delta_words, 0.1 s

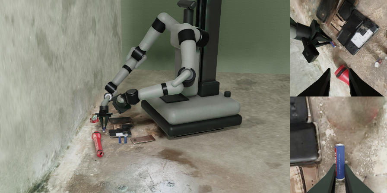R -255 864 1809, 1 93 -38, -100 -1 -4, 12. L -144 690 1659, -20 77 61, 60 59 -54, 26. Camera 882, 0 34 94, 100 0 0

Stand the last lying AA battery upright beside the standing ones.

R tipaway 0 close 8 L right 2 up 18 away 10 tipaway 8 ccw 2 tipleft 1 open 1
